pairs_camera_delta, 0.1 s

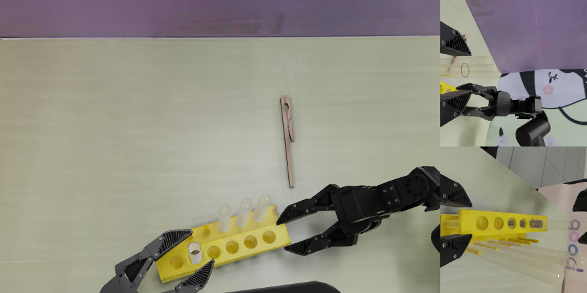R 115 144 980, -75 38 54, -28 -92 26, 39. L -33 155 860, 79 -55 28, 61 77 -20, 51. Camera 1073, 0 -27 -96

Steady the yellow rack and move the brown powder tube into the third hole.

R: position x=+0 y=+0 z=+0 rotation rx=+0.0 ry=+0.0 rz=+0.0 grip=-7 | L: position x=+0 y=+1 z=+16 rotation rx=+0.4 ry=+0.0 rz=-0.1 grip=+1
